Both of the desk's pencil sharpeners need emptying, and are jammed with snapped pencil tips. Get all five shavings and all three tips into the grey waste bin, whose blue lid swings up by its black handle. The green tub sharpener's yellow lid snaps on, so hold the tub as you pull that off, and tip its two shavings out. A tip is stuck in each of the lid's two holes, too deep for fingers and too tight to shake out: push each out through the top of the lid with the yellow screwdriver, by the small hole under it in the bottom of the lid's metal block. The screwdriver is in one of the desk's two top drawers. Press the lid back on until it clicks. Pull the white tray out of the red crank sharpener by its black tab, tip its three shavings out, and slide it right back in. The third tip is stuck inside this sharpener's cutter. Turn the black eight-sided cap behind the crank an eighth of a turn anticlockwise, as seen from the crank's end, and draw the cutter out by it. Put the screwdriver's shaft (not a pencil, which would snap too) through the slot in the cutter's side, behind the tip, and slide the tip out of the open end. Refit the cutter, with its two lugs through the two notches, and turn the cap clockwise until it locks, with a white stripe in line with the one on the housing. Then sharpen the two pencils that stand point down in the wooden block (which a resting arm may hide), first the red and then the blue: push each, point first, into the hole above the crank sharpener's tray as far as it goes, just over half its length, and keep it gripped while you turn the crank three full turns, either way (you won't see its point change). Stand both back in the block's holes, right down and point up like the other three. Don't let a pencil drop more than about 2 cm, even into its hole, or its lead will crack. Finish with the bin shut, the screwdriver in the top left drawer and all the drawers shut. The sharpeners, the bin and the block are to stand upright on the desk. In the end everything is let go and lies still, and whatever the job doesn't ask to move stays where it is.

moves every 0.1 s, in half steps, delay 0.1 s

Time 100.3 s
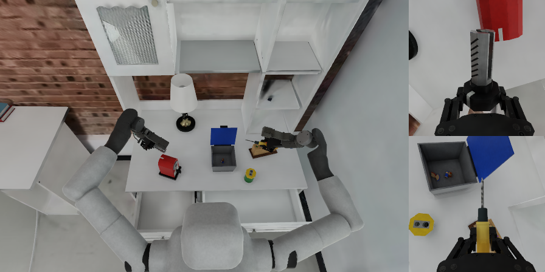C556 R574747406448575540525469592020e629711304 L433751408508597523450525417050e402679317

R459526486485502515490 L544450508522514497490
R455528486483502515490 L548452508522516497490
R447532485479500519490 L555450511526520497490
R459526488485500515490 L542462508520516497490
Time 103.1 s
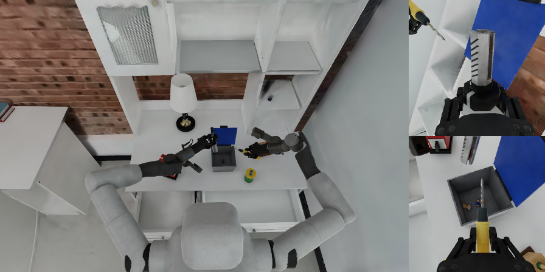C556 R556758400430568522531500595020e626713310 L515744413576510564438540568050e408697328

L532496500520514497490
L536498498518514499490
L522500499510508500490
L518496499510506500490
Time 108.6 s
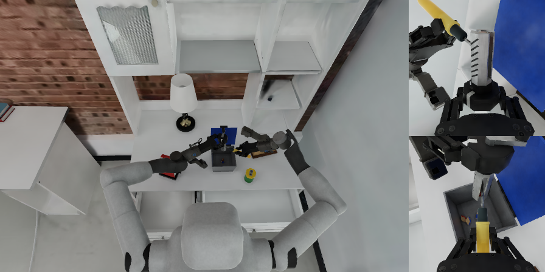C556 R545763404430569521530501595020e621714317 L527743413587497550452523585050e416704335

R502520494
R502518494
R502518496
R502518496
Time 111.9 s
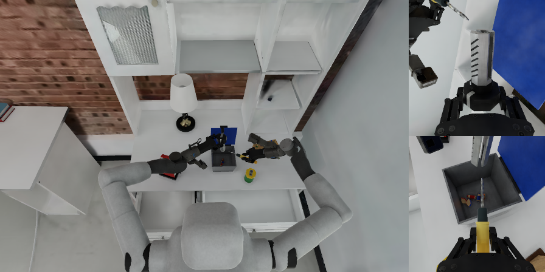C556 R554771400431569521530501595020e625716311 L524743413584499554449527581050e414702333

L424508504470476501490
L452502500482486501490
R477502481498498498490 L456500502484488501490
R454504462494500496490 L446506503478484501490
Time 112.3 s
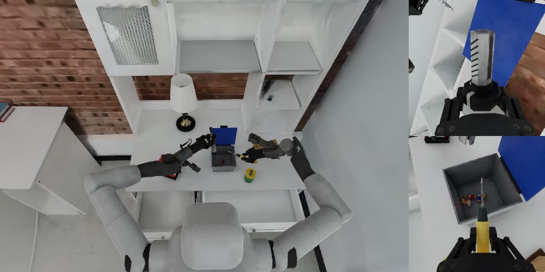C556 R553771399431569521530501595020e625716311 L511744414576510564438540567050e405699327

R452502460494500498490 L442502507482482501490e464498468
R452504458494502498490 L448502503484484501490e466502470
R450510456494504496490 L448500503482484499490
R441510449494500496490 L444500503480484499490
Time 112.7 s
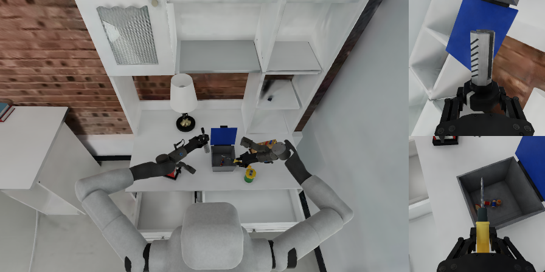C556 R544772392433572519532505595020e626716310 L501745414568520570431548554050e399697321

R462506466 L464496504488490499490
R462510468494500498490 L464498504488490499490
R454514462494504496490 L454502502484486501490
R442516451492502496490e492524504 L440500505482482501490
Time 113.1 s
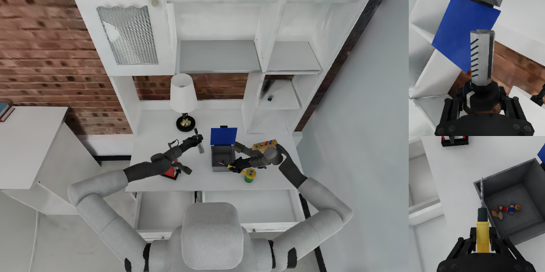C556 R535774385435574517533508594020e625717310 L492746415562528573427554542050e396696317

R462510466e494522502 L464496502488490501490
R460512468496500498490 L464498502488490499490
R454518462496504496490 L452500502484486499490
R441522449492500498490 L440500505482482501490
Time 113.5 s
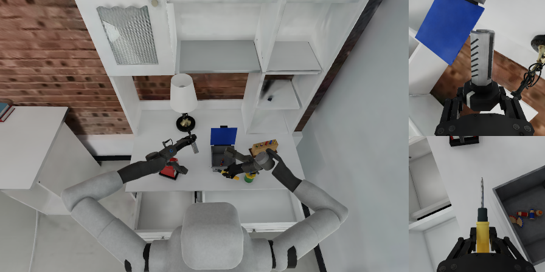C556 R527777378437576515535511593020e624720311 L484746415555536575424558528050e392695313

R464514466 L462496504490490500490e487508483
R464516470496502498490 L464498502488490501490e487510483
R456524464496504496490 L452506500482486499490
R443528449494500496490 L442504503482482499490
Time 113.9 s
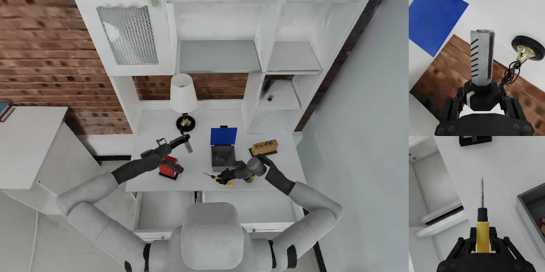C556 R518781371439578513537513592020e622724313 L475746415548544575422560515050e390695309

R464518468 L460498506490488500490
R464518470494502498490 L462498504488490501490
R456526468494504496490 L452504502482486499490
R444530453492502498490 L440500505482482499490
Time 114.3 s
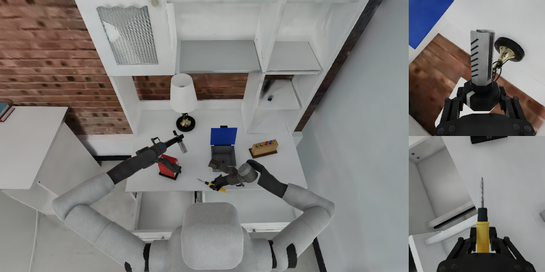C556 R510786364441580512539516591020e618729316 L466747415542553574421561501050e388694306

R464518470 L462498504490488500490
R466522470496502498490e481506519 L462500502490490500490
R456530468496504496490e471510525 L454506500482486501490
R446536455494502494490 L442504503480482501490
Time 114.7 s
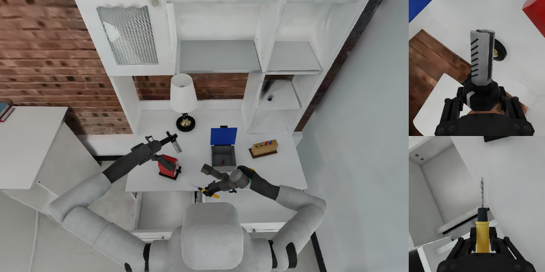C556 R502791357442581510542519589020e613733319 L458748415535560572421561487050e387694304

R467522472 L464498504490490500490e496508496
R466524470494500498490 L468502502490490500490e496510498
R456532470494504496490e465516522 L458512498482486499490
R446540459494504496490e453520526 L448512499480482499490
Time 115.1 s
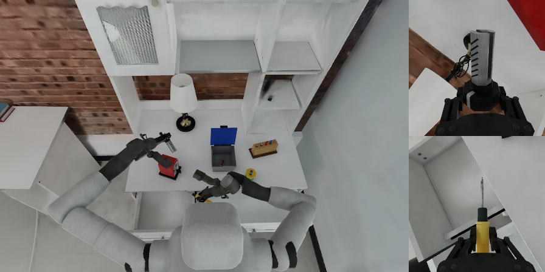C556 R493796351444583508544521588020e607738323 L450749415528568568423558474050e387694304

R469526477 L466504502488488501490
R467526478496504496490 L472504499488490501490
R457534474494506494490 L464510498484488501490
R444540461492504496490 L454510498482484501490
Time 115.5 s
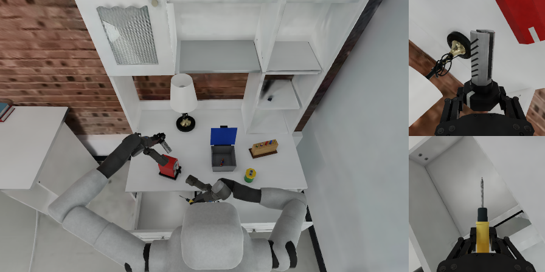C556 R485802346447585508547521586020e599742327 L442751415522575562426555460050e388693304

R467528478496504498490 L470506499488490501490
R467528478496504496490e463512512 L474510499488490501490
R455536476494508494490e447518513 L468516494482486501490
R444540469494506494490 L460518494480484501490
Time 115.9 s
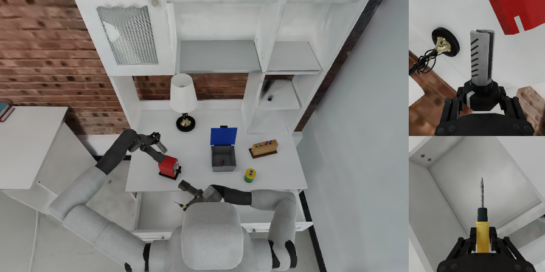C556 R476808340449586506550523583020e590747329 L436752414517581556430550448050e389692306

R467528482496504496490 L472512497488490501490
R465528482496506496490 L472516495484488501490
R453534482494508494490 L465524490476484501490
R453532474494506494490 L466522494480484503490e511504519
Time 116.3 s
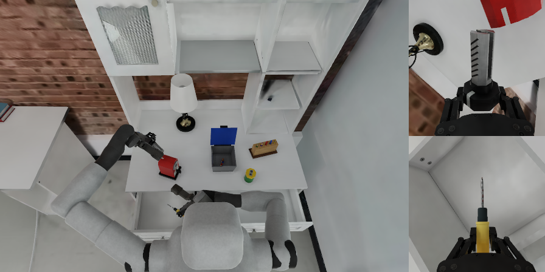C556 R467814336452588506555524580020e580751330 L429755413512588547436543436050e390692308

R480518491 L463530490478482503490e515506523
R498508496 L463536486472478501490
R502504500 L463542484468474502490
L465548482468474502490
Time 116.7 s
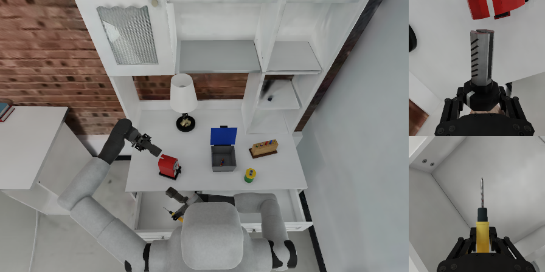C556 R463817334454589505556525579020e574753329 L422760410506595532446529421050e394692313

L473550479470476503490
L479546481474480503490e534492532
L487538485480484503490e531488529
L485528489486488505490
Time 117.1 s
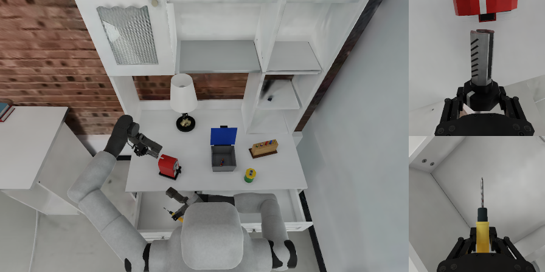C556 R463817334454589505557525579020e574753329 L418769406502599513459513410050e400692320

L491522488488490503490
L495522488488492503490
L496520490490494502490e521490515
L496518490492494500490e521486513
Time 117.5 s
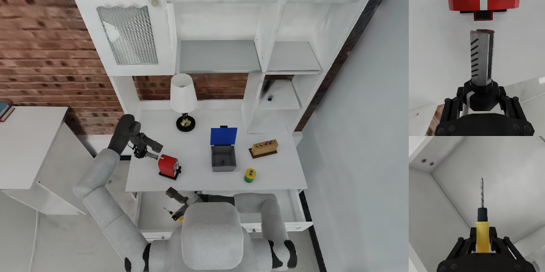C556 R463817334454589505557525579020e574754329 L417773405500600506465505406050e403692324

L490514492492494504490
L492514494492494502490
L498514494494496500490
L496510494
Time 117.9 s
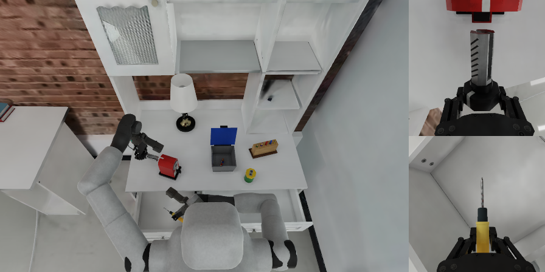C556 R463817334454589505557525579020e574754329 L417775404499600501469501405050e407691326

L498504496
L498504496
L498504496
L498504496
L498504496
L498504496
L498502498
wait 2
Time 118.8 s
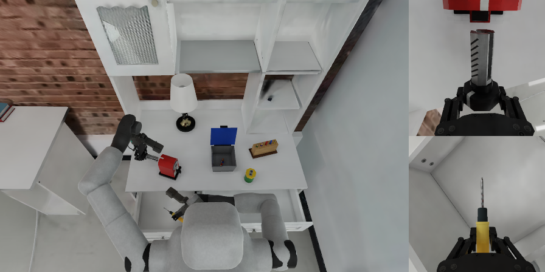C556 R463817334454589505557525579020e574754329 L416776403499600500469500405050e407691326

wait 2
L510500498
L520500497502502502490
L524498497
L522496497
L520496497
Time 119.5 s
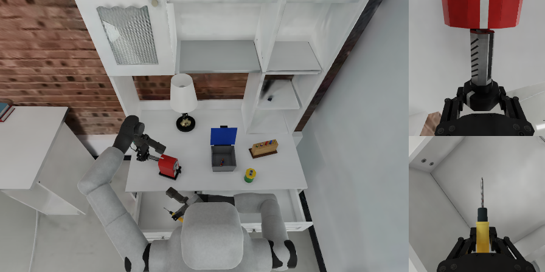C556 R463817334454589505557525579020e574754329 L420777402498600500469500405050e407690326

L520498497
L528496495
L536496490
L543498488
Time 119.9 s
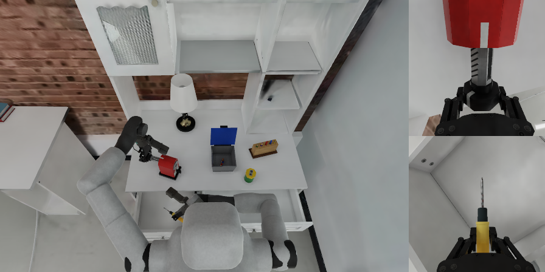C556 R463817334454589505557525579020e574754329 L424777401498600500469500405050e407689326

L545498488
L530496493
L526496495
L526496495e508484500
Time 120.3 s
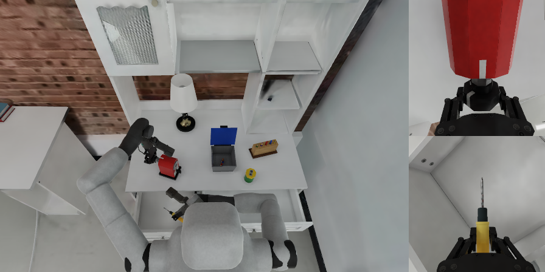C556 R463817334454589505557525579020e574754329 L431777398498600500469500405050e407688325

L530496493e508484500
L516496495
L512498497
L514498497
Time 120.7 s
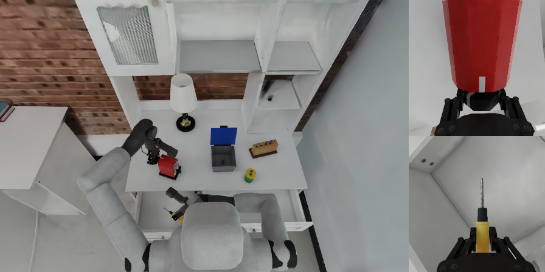C556 R463817334454589505557525579020e574754329 L435776397498600500469500405050e408686326

L516498497
L516498497
L518498497
L516496497
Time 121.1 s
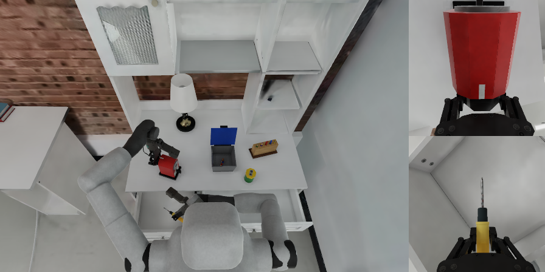C556 R463817334454589505557525579020e574754329 L437777396497600501469500405050e409686326

L514496499
L510496500
L508498500
L508498500
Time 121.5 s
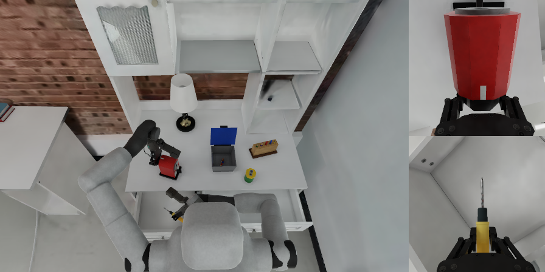C556 R463817334454589505557525579020e574754329 L438776396497600501469500405050e409685326

L504498502
L504498502
L504498502
L504498502
L504498502
L502498502
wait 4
L506498500
L512498497
L516498495
L514498495
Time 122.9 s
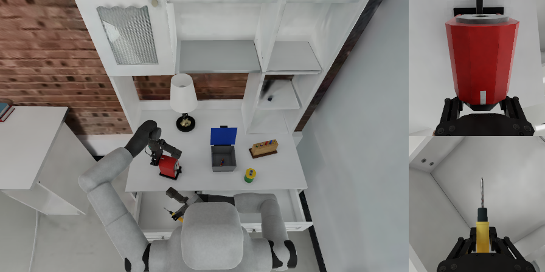C556 R463817334454589505557525579020e574754329 L440776395498600501469500405050e409685326

L510498498
L506498498
L502498500516502495490
L502498502529502489490
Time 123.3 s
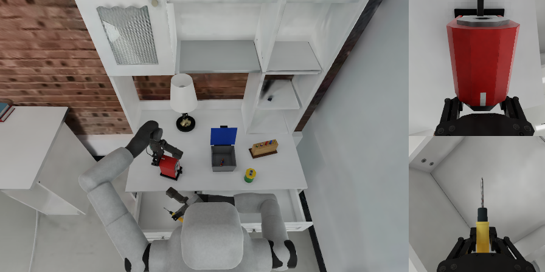C556 R463817334454589505557525579020e574754329 L441776395498600503468502405050e408685325

L498498496533500486490
L496498496533500488490
L496500496533500488490
L496500496533500488490e437542435
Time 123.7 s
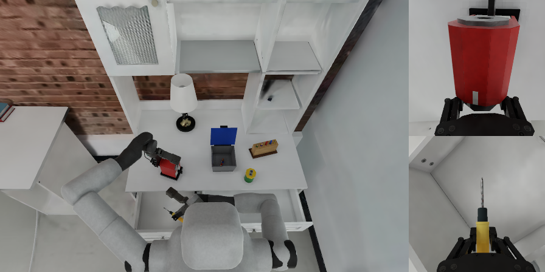C556 R463817334454589505557525579020e574754329 L442776396507596527469528409050e397686314

L496500496533498488490e441550435
L498500496533498486490
L498500496533500486490
L498500496535500486490
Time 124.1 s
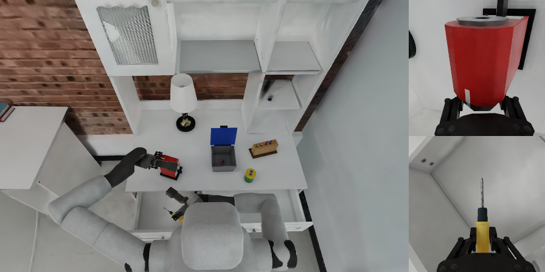C556 R463817334454589505557525579020e574754329 L441776396514586550472552419050e386694302

L498500498535500486490
L498500498533498488490
L498502496520498493490
L498502496e493518484
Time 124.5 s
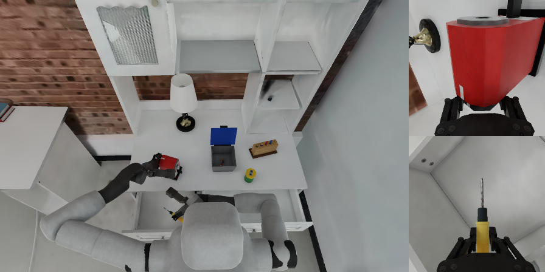C556 R463817334454589505557525579020e574754329 L441776397521570568478571433050e381701292

Le498512494
hold
hold
hold
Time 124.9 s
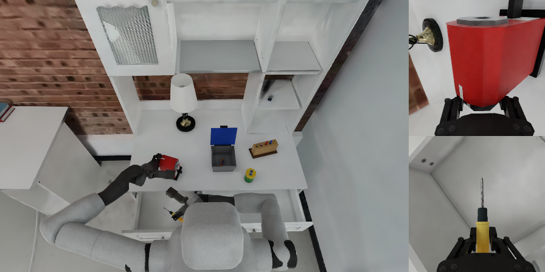C556 R463817334454589505557525579020e574754329 L441776397521569569478572435050e381702291

L498502498500500500516
L498502498500500500516
L500502498500500500515
hold
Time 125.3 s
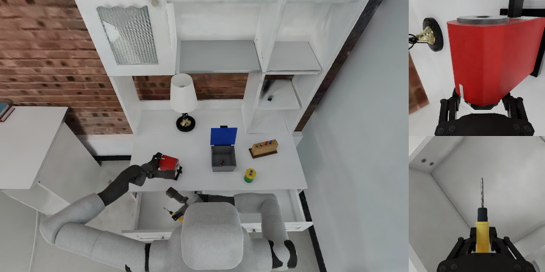C556 R463817334454589505557525579020e574754329 L441775397521569570478573435062e380703290

hold
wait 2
R494528504502500500490 L493486482
R487558511506498502490 L488468465
R490552502 L491468472
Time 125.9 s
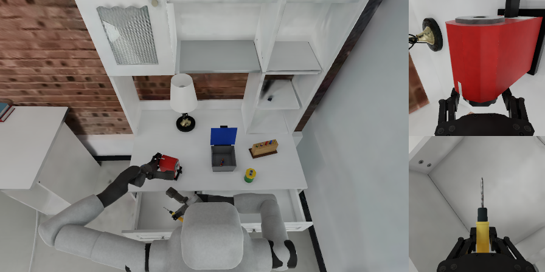C556 R462821335454588507557523579020e573754329 L440774394521569569478572434065e380703288

R492552502504500500490 L495470476
R484560509506500500490 L493466472
R488568505506498500490 L493466470
R488564507506498500490e477524479 L495478484
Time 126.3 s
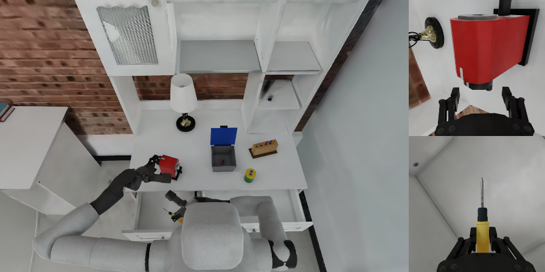C556 R460832337453588510556520580020e569757327 L438768388521569569478572434065e378705279

R490560504e477524479 L500490496
R488552503502500500490
R490536504
R494530500502500500490
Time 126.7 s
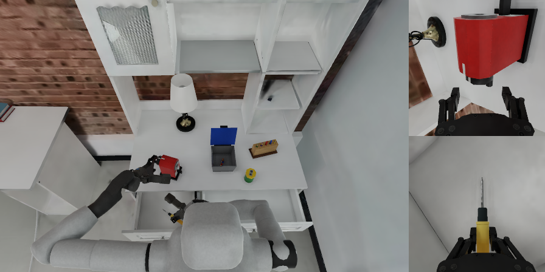C556 R458843339453587513556518581020e565760324 L438766387521569569478573435065e378706276

R494526500
R496518498
R498514500
R496512500
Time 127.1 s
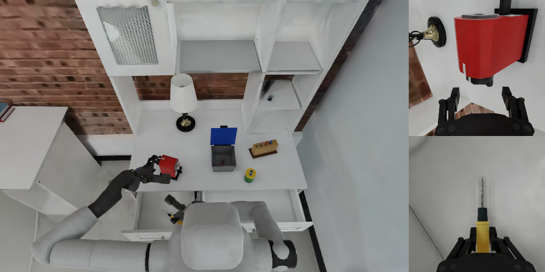C556 R457847339453587514556517581020e563761323 L438766387521569569478572435065e378706276

R496514498e495510488
R496514498e495512486
R496514498
R496512500
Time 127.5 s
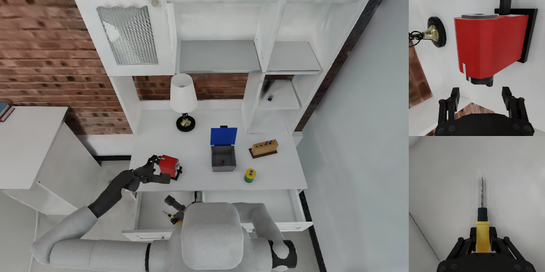C556 R457851339453587514556517581020e562763321 L438766387521569569478572435065e378706276

R496506498
R498502498
hold
R500502498500498500515
